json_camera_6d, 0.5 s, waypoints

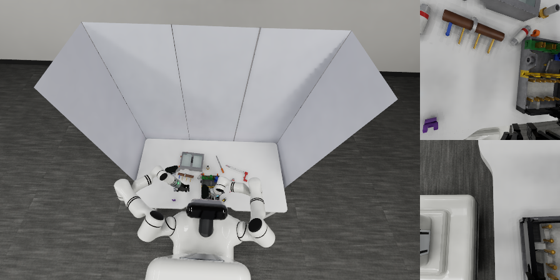R 14 435 1424, -16 49 85, 2 -86 50, 7. L -163 356 1343, 37 50 78, 93 -27 -26, 15. Camera 1504, 1 -50 -87
{"right": {"position": [0.014, 0.435, 1.424], "rotation": [-0.986, -0.096, -0.134, 0.016, -0.865, 0.502], "gripper": 0.007}, "left": {"position": [-0.163, 0.356, 1.343], "rotation": [-0.076, -0.821, 0.566, 0.926, -0.268, -0.264], "gripper": 0.015}}

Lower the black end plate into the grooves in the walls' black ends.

{"right": {"position": [0.014, 0.436, 1.426], "rotation": [-0.985, -0.100, -0.139, 0.017, -0.864, 0.503], "gripper": 0.000}, "left": {"position": [-0.162, 0.356, 1.343], "rotation": [-0.078, -0.821, 0.566, 0.927, -0.269, -0.262], "gripper": 0.014}}
